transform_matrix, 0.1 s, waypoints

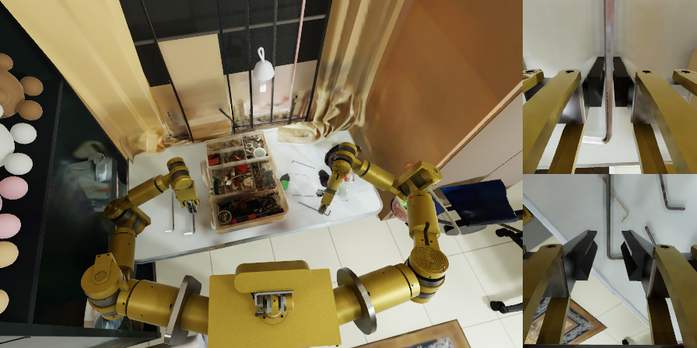R 396 -286 50, 0 -1 -100, 86 -51 1, 26. L 437 321 21, -6 3 -100, 11 -99 -4, 9. Camera -119 30 1322, 49 -3 -87, -6 -100 0
right matrix: 0.506 0.862 0.002 0.396 0.862 -0.506 -0.009 -0.286 -0.007 0.006 -1.000 0.050; gripper: 0.026
left matrix: 0.992 0.111 -0.059 0.437 0.113 -0.993 0.031 0.321 -0.055 -0.038 -0.998 0.021; gripper: 0.009

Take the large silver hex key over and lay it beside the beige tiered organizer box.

right matrix: 0.508 0.861 0.002 0.396 0.861 -0.508 -0.008 -0.286 -0.006 0.006 -1.000 0.044; gripper: 0.028
left matrix: 0.993 0.107 -0.059 0.437 0.109 -0.994 0.027 0.321 -0.056 -0.033 -0.998 0.021; gripper: 0.027
